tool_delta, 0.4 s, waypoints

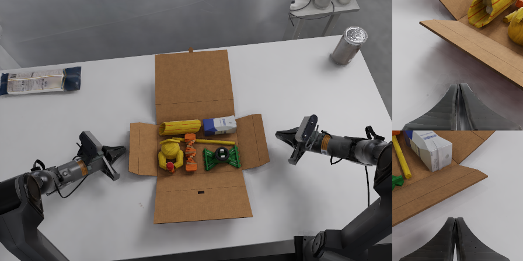R 233 821 374, -72 53 45, 52 -3 86, 0. L -260 852 340, 64 50 58, 68 -3 -73, 0. Camera 875, -3 90 43, 100 3 0

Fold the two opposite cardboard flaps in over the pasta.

R488492515503504502500 L500500500499500501501
